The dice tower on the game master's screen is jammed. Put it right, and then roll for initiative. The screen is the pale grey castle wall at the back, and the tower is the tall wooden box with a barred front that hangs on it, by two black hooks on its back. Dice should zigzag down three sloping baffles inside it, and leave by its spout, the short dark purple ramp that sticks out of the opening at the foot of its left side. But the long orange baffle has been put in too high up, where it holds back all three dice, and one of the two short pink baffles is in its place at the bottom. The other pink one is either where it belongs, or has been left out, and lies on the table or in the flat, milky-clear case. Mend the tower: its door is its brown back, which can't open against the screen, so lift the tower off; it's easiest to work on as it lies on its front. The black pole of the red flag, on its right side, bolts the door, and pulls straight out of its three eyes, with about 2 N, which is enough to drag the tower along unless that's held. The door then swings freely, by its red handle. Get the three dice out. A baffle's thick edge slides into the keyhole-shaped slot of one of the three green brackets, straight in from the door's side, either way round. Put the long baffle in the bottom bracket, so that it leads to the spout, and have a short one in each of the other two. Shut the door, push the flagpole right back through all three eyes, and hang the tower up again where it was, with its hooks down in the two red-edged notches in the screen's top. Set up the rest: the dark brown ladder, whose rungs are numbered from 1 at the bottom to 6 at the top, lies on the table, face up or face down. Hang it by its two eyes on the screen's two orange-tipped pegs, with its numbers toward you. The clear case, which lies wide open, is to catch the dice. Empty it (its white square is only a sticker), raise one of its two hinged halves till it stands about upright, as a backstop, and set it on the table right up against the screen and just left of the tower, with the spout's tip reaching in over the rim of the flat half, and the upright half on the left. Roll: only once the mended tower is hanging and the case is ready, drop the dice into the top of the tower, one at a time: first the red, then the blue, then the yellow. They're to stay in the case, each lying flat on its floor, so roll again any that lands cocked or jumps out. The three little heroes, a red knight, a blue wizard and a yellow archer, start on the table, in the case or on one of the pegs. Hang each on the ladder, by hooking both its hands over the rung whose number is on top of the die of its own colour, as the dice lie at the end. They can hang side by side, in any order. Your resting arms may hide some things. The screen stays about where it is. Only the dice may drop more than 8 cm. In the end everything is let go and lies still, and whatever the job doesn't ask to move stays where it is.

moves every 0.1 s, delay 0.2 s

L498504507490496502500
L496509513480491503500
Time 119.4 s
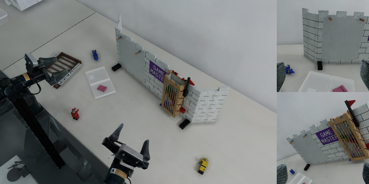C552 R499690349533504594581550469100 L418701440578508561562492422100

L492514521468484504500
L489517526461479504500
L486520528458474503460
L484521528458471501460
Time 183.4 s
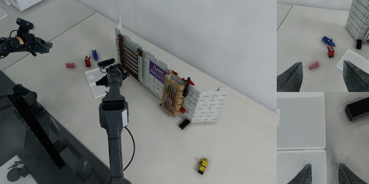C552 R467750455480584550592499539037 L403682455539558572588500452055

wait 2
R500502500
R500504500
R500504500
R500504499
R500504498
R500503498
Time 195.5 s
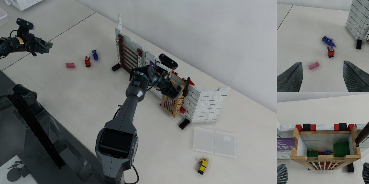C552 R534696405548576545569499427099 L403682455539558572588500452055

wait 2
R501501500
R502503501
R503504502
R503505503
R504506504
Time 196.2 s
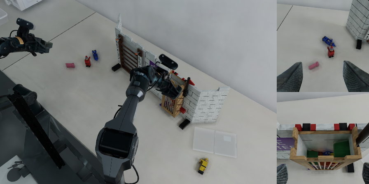C552 R534697405548576545569499427099 L403682455539558572588500452055

R505508505
R508511506
R510513508
R510513508
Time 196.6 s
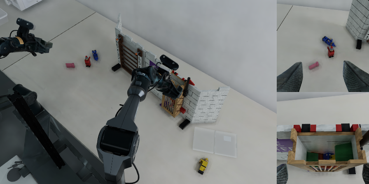C552 R535699407548576545569499428099 L403682455539558572588500452055

R510512507
R507506505
R504502502
R502499501
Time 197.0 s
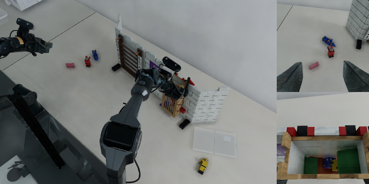C552 R538704409547576544569499428099 L403682455539558572588500452055

R502498500
R502498500500501499460
R502498500500501499460
R501498500500501499460
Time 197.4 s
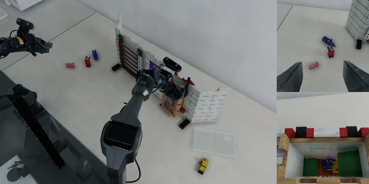C552 R538704409547576544569499428086 L403682455539558572588500452055

R501498500500501499460
R501499500500501499460
R501499500500500499460
hold
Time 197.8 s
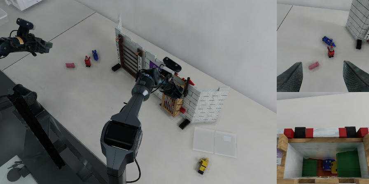C552 R538704409548576544568499427084 L403682455539558572588500452055

hold
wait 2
R501486500
R501473501
R501468500
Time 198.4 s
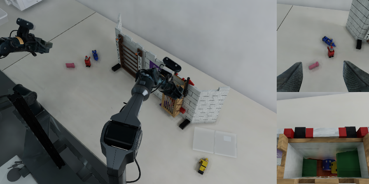C552 R538704409548576544568499427084 L403682455539558572588500452055

R500464501504500500490
R499469503506500500490
R499475503506500500490
R499477503506500500490
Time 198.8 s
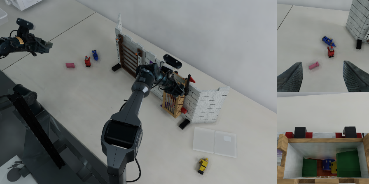C552 R538700408548578540568495427084 L403682455539558572588500452055

R499478504506500499490
R499479504506500499490
R499480504507500500490
R499481504506499499490
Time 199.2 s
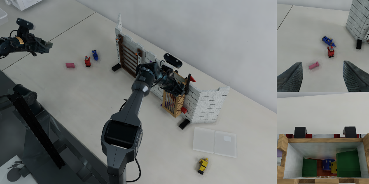C552 R539700408548578539568495427084 L403682455539558572588500452055

R499484503505499499490
R500490503504499500490
R500497502
R500500502
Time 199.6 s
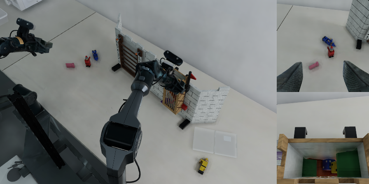C552 R538695409549576543568498427084 L403682455539558572588500452055

hold
hold
hold
hold
hold
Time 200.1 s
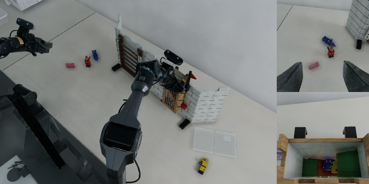C552 R538695409548576543568498427084 L403682455539558572588500452055

R488500492 L500495514507500505540
R477500483 L501490528514501509540
R461497483500490495490 L509482547525504516530
R449497484498481489490 L518477559532507520511
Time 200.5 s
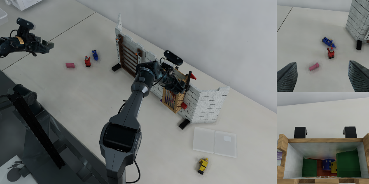C552 R537694408548574546569501427084 L404681457538555575587505452088

R442497494498470483490 L536476553535515522500
R440495501498464478490 L549477544535521522500
R439497502500461476490 L563486524532528521500
R438500500501459475490 L571494511528533520500
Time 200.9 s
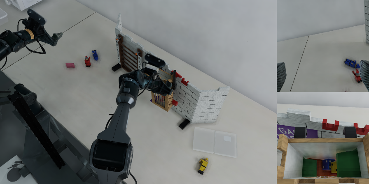C552 R519690406543566562585492449084 L412674475538534586575543450098

R440507498501459475490 L577504494525537518500
R442513498502459474490 L579509484524539517500
R446523496503459475490 L576515471523539515500
R450530495504459476490 L571519464522539513500
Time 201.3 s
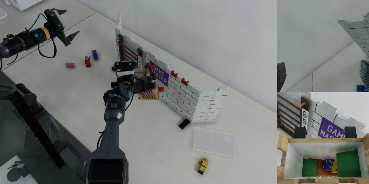C552 R500689406524552582595470490084 L436673476564520574541572444098

R455534494507459476490 L562526454517539511500
R461535494510460476490 L555530447513539509500
R469531487516464477490 L545536438508540509500
R473530481520468479490 L537540434505540509500
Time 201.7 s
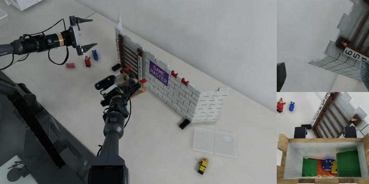C552 R484697405494541591580447529084 L458681463588519543505587451098

R479522476521476483490 L525541430502540509500
R485513475521482487490 L516542427499539510500
R492505479517489491490 L506540430496536509500
R496502484514494495490 L499538434495534509500
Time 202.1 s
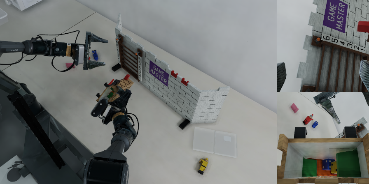C552 R475703398468523592555425537084 L469693441596527501476588460098

R499504491507497497490 L493531446494528508500
R501507496 L490526455494523507500
R503509499 L490519467495517506500
R502511500497502500490 L491516474495513505500
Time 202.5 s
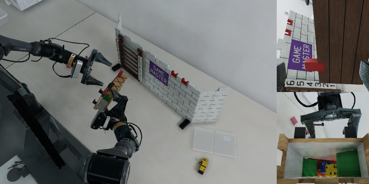C552 R473701394463511592549418530084 L468703421588534467456584468098

R502511500497502500490 L494511485496507504500
R502511500497502500490 L497507492497503503500
R502509500497502501490 L499505497498501502500
R501506500 L499504499
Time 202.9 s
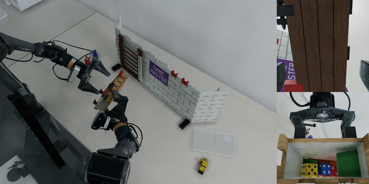C552 R474702394463512592549418530084 L466706415583535457451582471098

R500503500 L499504500
L500504500
L500503500
hold
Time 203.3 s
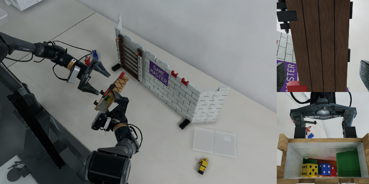C552 R474703394464512593550419530084 L466706415583535456450582471098

hold
hold
hold
hold
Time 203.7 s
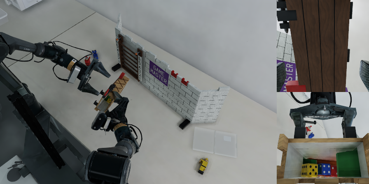C552 R474703394465513593550419531084 L466707415582536456449581470098

hold
L506502497
L511503493499501501500
L514503493
L515501497
L512499501
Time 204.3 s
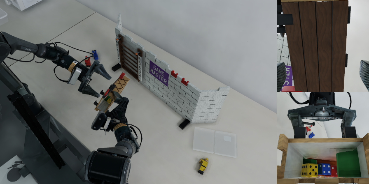C552 R474703394465513593550419531084 L467708412581536453447579470098

L508498504
L506497505
L505496505
L505496505
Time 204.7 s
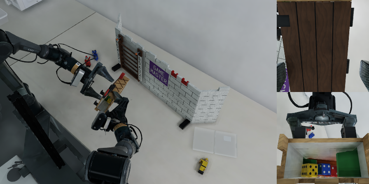C552 R474703394465513593550419531084 L469709411581536453447579469098

L505496504
L504497504
L502498502
hold
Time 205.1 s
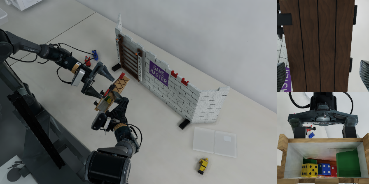C552 R474703394465513593550419531084 L470708412581536454448580470098

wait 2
L501500499
L503501498
L504502497
L505502497
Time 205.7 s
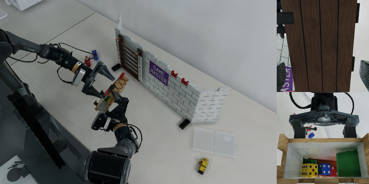C552 R474703394465513593550419531084 L470708412582536455448580470098

L506503497
L508504496
L511506494
L514507493
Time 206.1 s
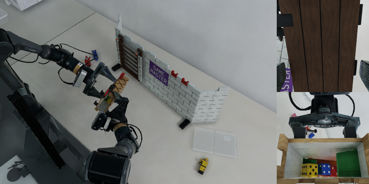C552 R474703394465513593550419531084 L472709410582536455448580470098

L514507493
L513506493
L509504496
L504503498
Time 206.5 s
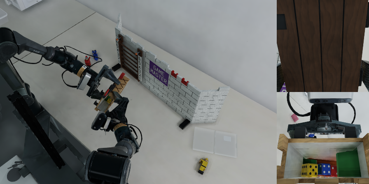C552 R474703394465513593550419531084 L477711408582536455448580470098

L501502500
hold
L500501500499501500460
L500501499499501500460
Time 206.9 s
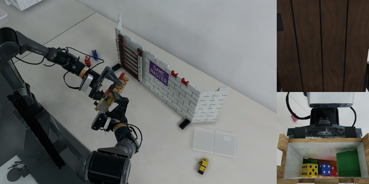C552 R474703394465513593550419531084 L478711408582536455448580470098

L500500499499500500460
L500500499500500500460
L500500500500500500460
hold
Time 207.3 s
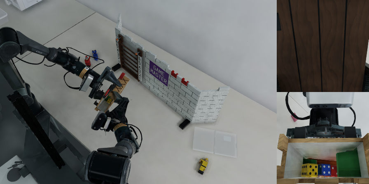C552 R474703394465513593550419531084 L478712408582536455448580470087

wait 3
R500500500500499500517
R500500500500499500517
R500499500500499500514
R501504500 L499496499
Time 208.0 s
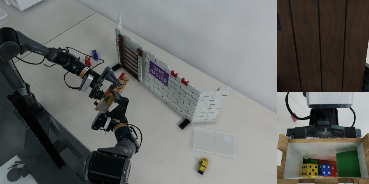C552 R474702394464511593550419529098 L478713408581537455447579470087

R502506500 L499495498
R503506500 L500495498
R503506500 L500495498
R509506485497502499500 L500495498
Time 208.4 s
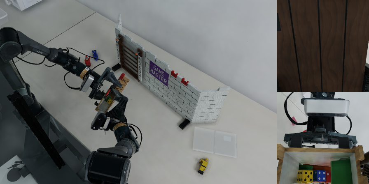C552 R473701394463511592549418529099 L478713408581538456447579470087

R514505470497501499500 L500495498
R528500460497505501500 L500496498
R537495457497509503500 L500498498
R553487465498517506500 L499499499
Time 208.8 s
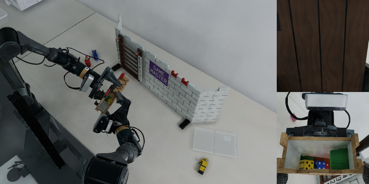C552 R479702387466513593549418529100 L478712408582537455447579469087

R565485473498523508500
R572486473498528509500 L514505504504497502490
R575484471498531509500 L529512510510493504490
R571480462499533507500 L550526517519485509490
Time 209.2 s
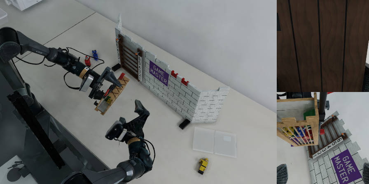C552 R501697377491513599560422516100 L478712407581537455447580471087

R568479455500535506500 L565538525526478514490
R565476449502538504500 L563548520531473520490
R563472447504539502500 L554552512533471525490
R559465445507540501500 L533542501533474524490
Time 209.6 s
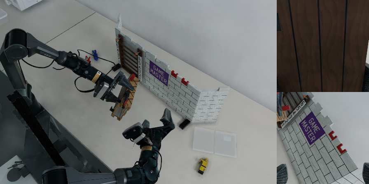C552 R525689363529513595566425490100 L496722410581555480442579483087

R556460443509541500500 L517530495531477521490
R551459441513543503500 L507509497530484513490
R548457439516545505500 L503494501529490509490
R539463439520545511500 L501484504526493506490
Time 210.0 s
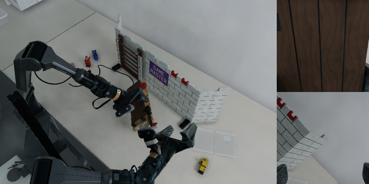C552 R542676346567505574553426458100 L505734406566573518427568494087

R530469441523543516500 L501481505525495505490
R514486454521534518500 L500481505524495504490
R497510473515519524500 L499487507518496503490
R480534487513509535500 L499486507519496503490
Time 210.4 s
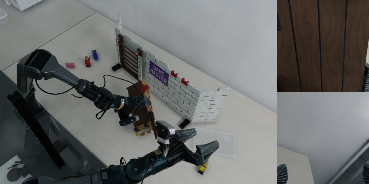C552 R553664328593502536531445422100 L506730403562570536423564507087

R460551507509497543500 L500483506521496503490
R444558521507489548500 L500479506524496504490
R436553526502482543500 L500478504525496504490
R433545526499479537500 L499477504525496503490
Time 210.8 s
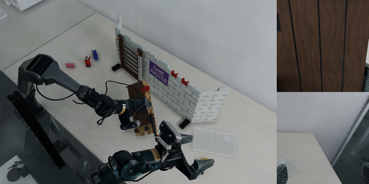C552 R544675327587535534544472415100 L507728401559566547421559517087

R441532522497479528500 L499478505524496503490
R449523517497481521500 L498479506522496502490
R459516512497484516500 L498483509516496501490
R463512510498485513500 L497486511512495500490
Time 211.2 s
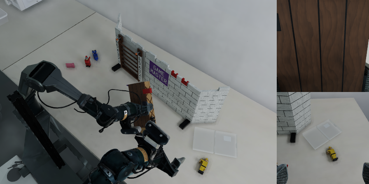C552 R525687334562562548566492426100 L507724398557558558419552528087

R475508508498489508500 L497489512509495500490
R486504505499493504500 L497490512508496500490
R494502503499496502500 L496484518507496499490
R497501501 L495478524507495499490
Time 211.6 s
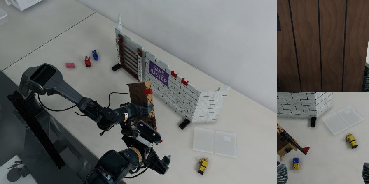C552 R516690336549569554575499434100 L507723398557556561419550530087

R497501501 L494476525506496499490
R497501501 L493475526505496500490
R498501501 L494481522505496500490
L495487517505496500490
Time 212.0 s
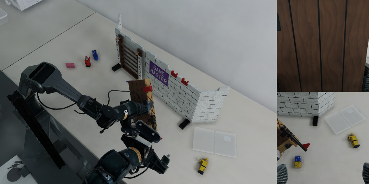C552 R516690336548569554576499435100 L507718401557554562419549531087

L495492512504496500490
L495493511504496500490
L495493512504496500490
L495493511504496500490
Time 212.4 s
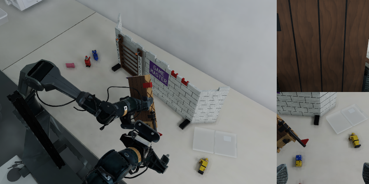C552 R516690336547569554576499435100 L507717402557554562419549531087

L496493510504497500490
L498495507503498500490
L499496504
L500498502
